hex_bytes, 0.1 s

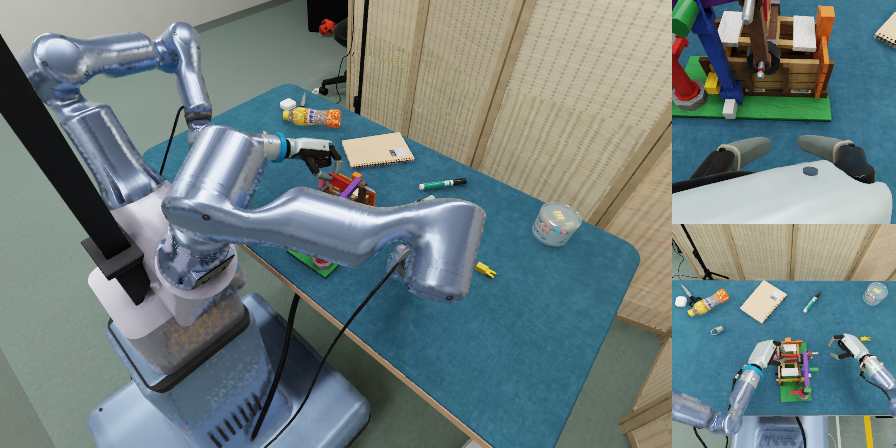R 157 663 632, -61 64 47, 61 0 79, 23, tips -6 73 133, -4 120 140, -12 86 85, -30 85 81, -49 91 78. L -7 625 731, 56 64 -52, 65 6 76, 6, tips -8 79 131, -6 112 138, 5 86 86, 23 87 81, 41 93 79. Camera 780, 0 73 68, 100 0 0

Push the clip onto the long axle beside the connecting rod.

7A28307B97F1791801B58800800800800800800800800800800800800800800800800800800800800800FFF800800800800800800800800800800800800800800800
